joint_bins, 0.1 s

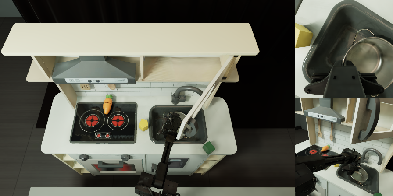R joints -19 11 11 10 60 -52, 334 -91 -5, 18 10 -98, 48 -88 0, 7. Camera 0 0 837, 51 -2 -86, -3 -100 0

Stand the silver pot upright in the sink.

128 128 128 128 128 129 138
